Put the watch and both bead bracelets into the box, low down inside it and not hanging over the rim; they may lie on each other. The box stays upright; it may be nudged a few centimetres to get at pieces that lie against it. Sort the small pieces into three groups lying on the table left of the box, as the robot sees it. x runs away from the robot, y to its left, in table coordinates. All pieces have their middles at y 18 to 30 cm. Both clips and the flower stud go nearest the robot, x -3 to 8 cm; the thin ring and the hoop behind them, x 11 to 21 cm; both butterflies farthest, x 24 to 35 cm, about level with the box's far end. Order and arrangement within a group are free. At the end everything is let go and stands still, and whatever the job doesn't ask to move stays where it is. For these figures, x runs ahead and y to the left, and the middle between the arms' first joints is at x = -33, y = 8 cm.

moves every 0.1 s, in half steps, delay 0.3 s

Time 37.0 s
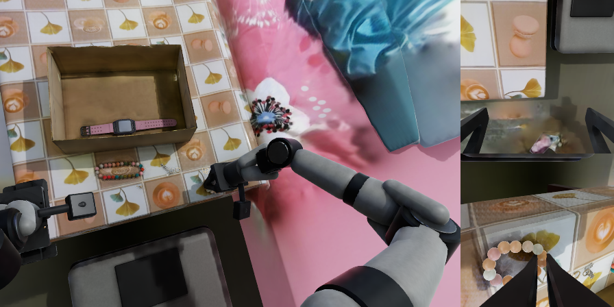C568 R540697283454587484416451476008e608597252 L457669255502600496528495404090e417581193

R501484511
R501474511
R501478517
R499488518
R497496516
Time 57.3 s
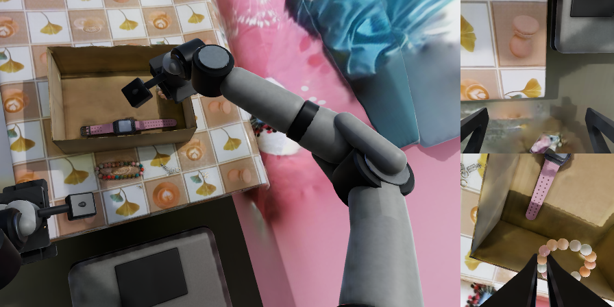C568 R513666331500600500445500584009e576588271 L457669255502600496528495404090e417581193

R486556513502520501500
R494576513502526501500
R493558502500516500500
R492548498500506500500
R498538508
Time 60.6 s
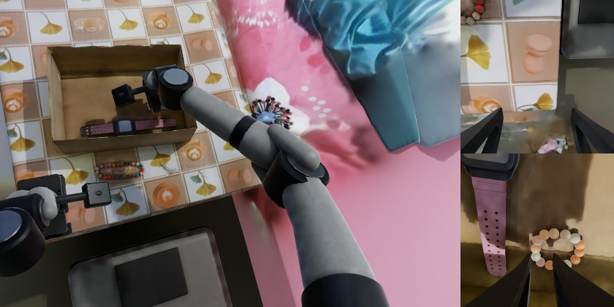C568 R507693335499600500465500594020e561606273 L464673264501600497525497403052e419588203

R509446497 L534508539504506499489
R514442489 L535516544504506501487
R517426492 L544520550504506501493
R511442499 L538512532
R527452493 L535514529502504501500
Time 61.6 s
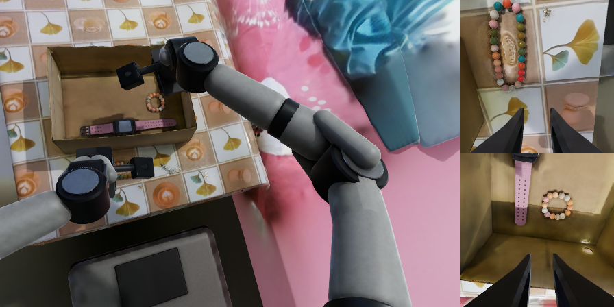C568 R515664334499600500465499594020e575590272 L482682282500600501516501401024e430600224

R575490478 L524558518
R559492492 L524540509
R553494491 L513518504
R553498482 L505504504
R571500479
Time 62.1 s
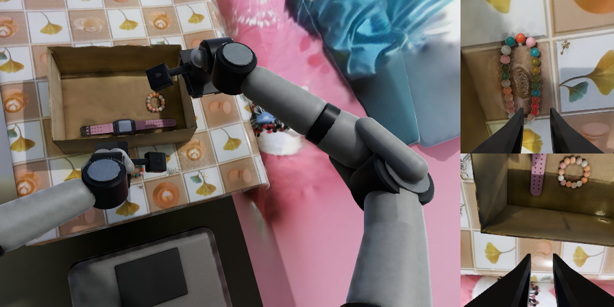C568 R530660332500600500467500594020e587584267 L487691286500600499514499401024e435606229

R559500490
R554502487
R553502482
R571504479
R558504486
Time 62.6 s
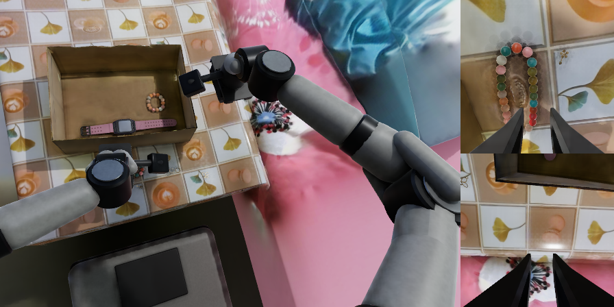C568 R542659330500600501465499594020e596580261 L487692286501600499514499401024e436607229

R553504484
R554502480
R569504477
R556504485
R549504483
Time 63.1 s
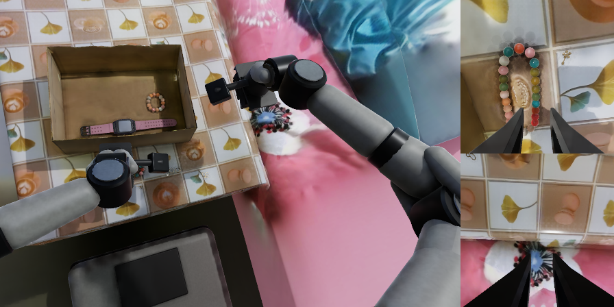C568 R557659327499600500464499593021e603576255 L487692286501600500514499401024e436607230

R553502482
R573504480
R555504485
R553504484
R561502485
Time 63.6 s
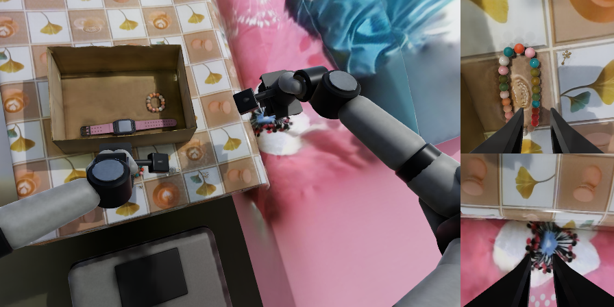C568 R572659324500600500464499593021e608573248 L487692286501600500514499401024e436607230

R576502483
R560504487
R552502486
R557502483
R572502484
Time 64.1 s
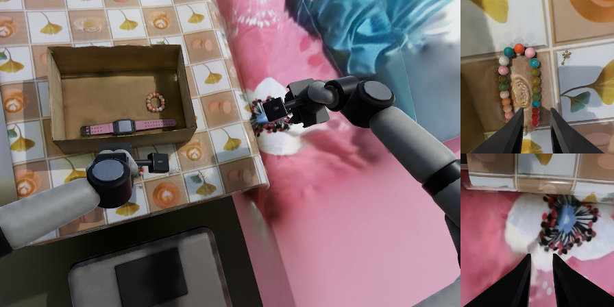C568 R588658321500600500465500594021e611570242 L487692286501600500514499401024e436607230

R560500488
R541500489
R532500491
R534502491
R533500493
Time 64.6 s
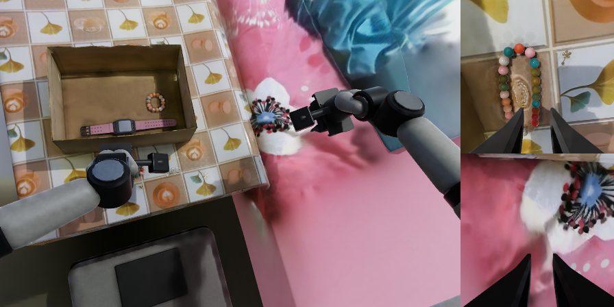C568 R601659318500600499465501593021e613568238 L487692286501600500514500401024e436607230

R524498497
R516498501
R515498500
R511500499
R509500498
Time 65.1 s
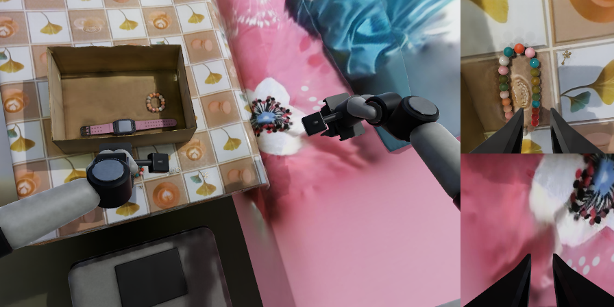C568 R608659316500600499465501594021e614568236 L487692286501600500514500401024e436607230

R508498500
R510498501
R510498501
R506500500
hold
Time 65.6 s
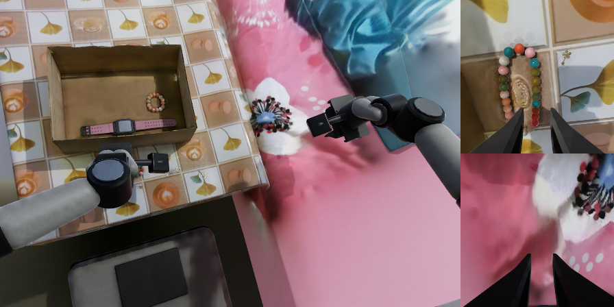C568 R610659316500600499465501594021e614567236 L487692286501600500514500401024e436607230

hold
hold
hold
hold
L500504500502502501500
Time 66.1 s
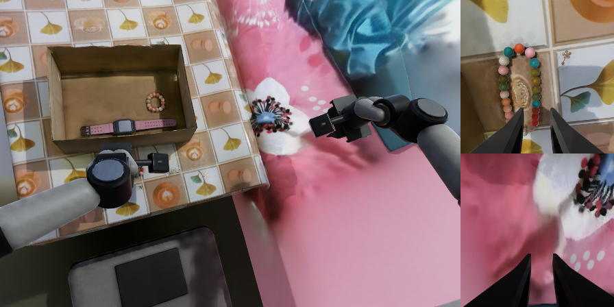C568 R611659316500600499465501594021e614567236 L487692286501600500514500401024e436607230

L500508500
L498510499
L498510499
L501512498
L501512498
L500510500
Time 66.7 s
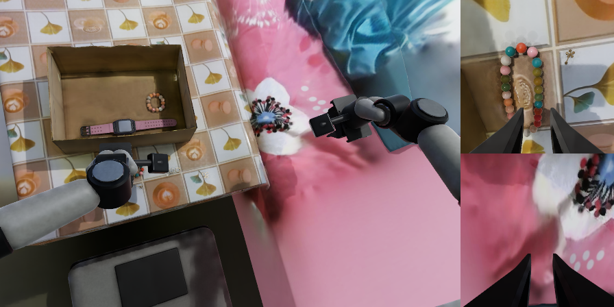C568 R611659316499600499465500594021e614567236 L487693287500600501513501401024e436608230

L501510498
L500510500
L502510499
L501510498
L501510498
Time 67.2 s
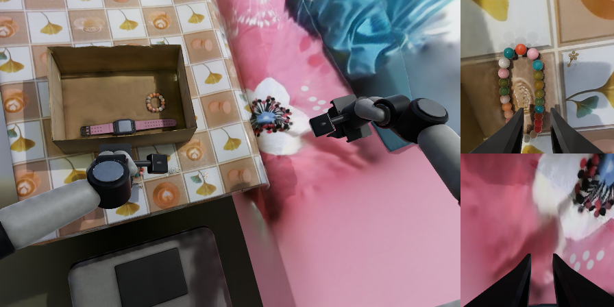C568 R611659316499600499465500594021e614567236 L487695287500600501513501401024e436609229

L501510498
L501512498
L502512499
L502510499
L501510498
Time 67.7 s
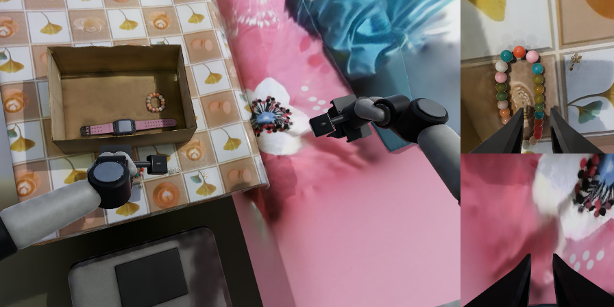C568 R611659316499600499465500594021e614567236 L487697287500600501513501401024e437610229

L501510498
L501510498
L501510498
L500500500
hold
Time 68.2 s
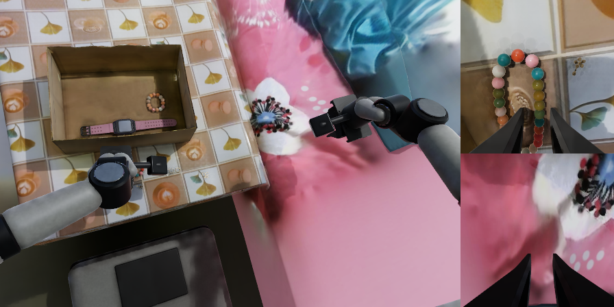C568 R611659316499600499465500594021e614567236 L487699287500600501513501401024e437611229

L501498498
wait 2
L499498496
L499496496
L501498496500500500495
L501498498500500500495
L501500498500500500492
L501498498500500500492
L501498498500500500493
L499500498500500500495
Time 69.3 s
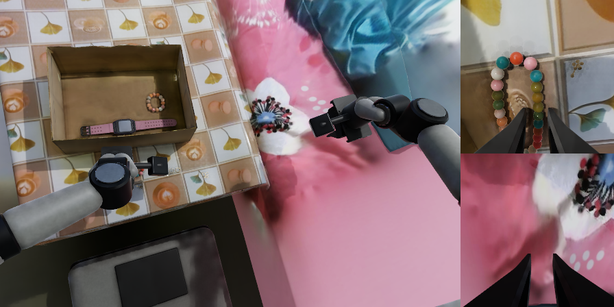C568 R611659316499600499465500594021e614567236 L487699287500600501512501401018e437612229

L496502499500498500495
L498500499500500500495
L498500501500500500495
L498500501500500500495
L498500499500500500506
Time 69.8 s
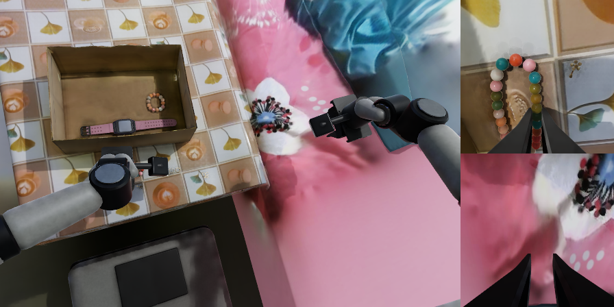C568 R611659316499600499465500594021e614567236 L488699287500600501512501401008e437611229

hold
hold
hold
hold
L500488500
L500476500
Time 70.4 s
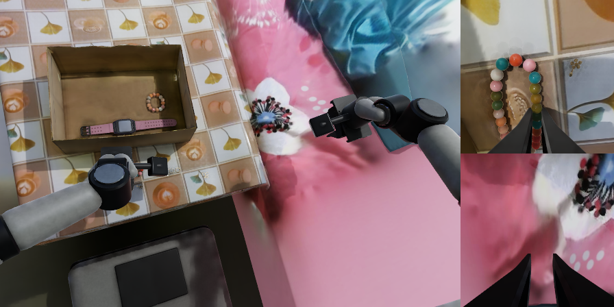C568 R611659316499600499465500594021e614567236 L487699287500600501512501401008e436610229

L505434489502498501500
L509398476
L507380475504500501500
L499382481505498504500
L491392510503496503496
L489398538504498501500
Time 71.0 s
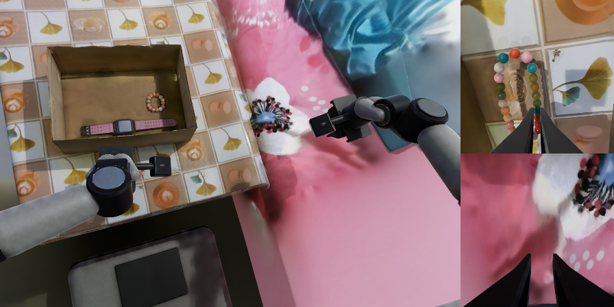C568 R611659316499600499465500594021e614567236 L489682284500600504513504401002e434603228

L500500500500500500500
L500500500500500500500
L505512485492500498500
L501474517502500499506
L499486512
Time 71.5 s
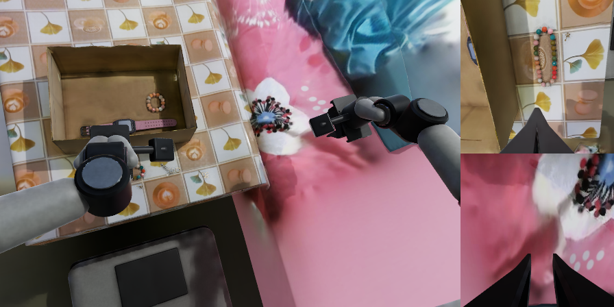C568 R611659316499600499465500594021e614567236 L488670284499600505514505401000e432591228

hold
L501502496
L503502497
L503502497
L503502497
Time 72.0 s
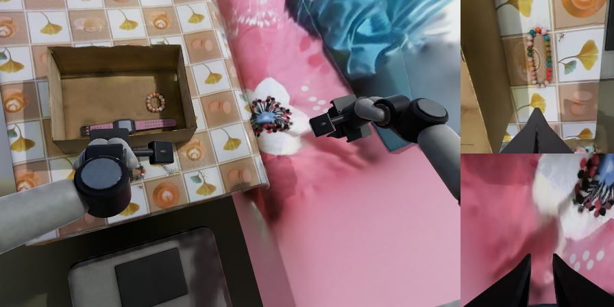C568 R611659316499600499465500594021e614567236 L487665287499600508515508401000e432592228

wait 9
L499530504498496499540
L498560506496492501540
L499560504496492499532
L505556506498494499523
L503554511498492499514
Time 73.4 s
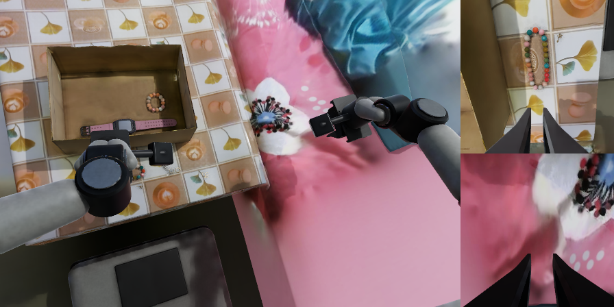C568 R611659316499600499465500594021e614567236 L486671286499600505517505402031e432595228

L500554515500492500508
L502532507
L502522509502498499500
L503522511502498499500
L500522515
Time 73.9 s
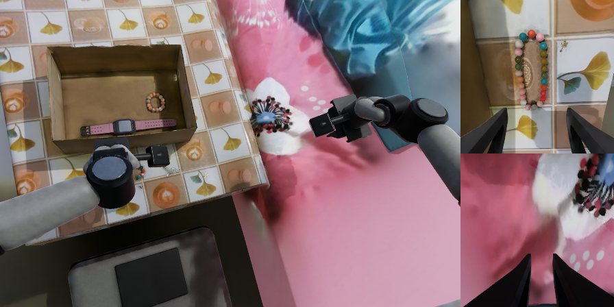C568 R611659316499600499465500594021e614567236 L487685285499600500523500403054e435604230

L502522509500498500500
L501516511
L501510511
L502508509504498499500
L500508508
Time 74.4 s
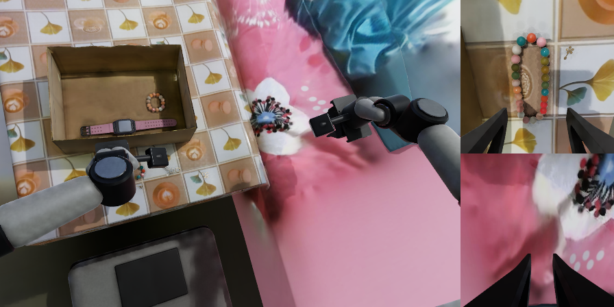C568 R611659316499600499465500594021e614567236 L486690287499600499524499403054e436608230

L500508508
L497508510502498501500
L497506512
L501502511
L501498511
